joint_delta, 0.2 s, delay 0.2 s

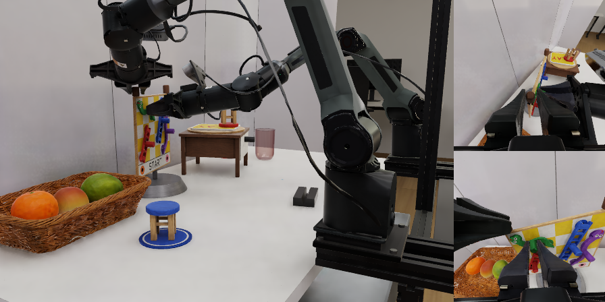R joints 51 137 -102 64 -40 -40, 492 121 204, 94 28 -18, 24 -95 -21, 14. L joints 3 115 -88 -69 53 96, 503 166 255, 50 -72 -49, -82 -57 0, 21. Camera -123 877 282, 48 -86 -18, -87 -49 0

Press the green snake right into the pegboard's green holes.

R497502496494506497512 L500498503503501497519
